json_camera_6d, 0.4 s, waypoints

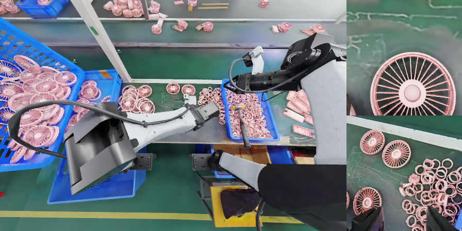R 239 -132 410, -45 -22 87, 88 -28 39, 38. L 70 -17 545, -4 -24 97, 100 -2 4, 98. Camera 554, 0 -35 -94
{"right": {"position": [0.239, -0.132, 0.410], "rotation": [-0.156, -0.936, -0.315, 0.879, -0.277, 0.388], "gripper": 0.038}, "left": {"position": [0.070, -0.017, 0.545], "rotation": [-0.006, -0.972, -0.236, 0.999, -0.016, 0.039], "gripper": 0.098}}

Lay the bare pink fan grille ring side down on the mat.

{"right": {"position": [0.239, -0.132, 0.410], "rotation": [-0.157, -0.938, -0.310, 0.878, -0.276, 0.390], "gripper": 0.039}, "left": {"position": [0.040, -0.015, 0.454], "rotation": [-0.014, -0.970, -0.242, 0.999, -0.021, 0.027], "gripper": 0.098}}
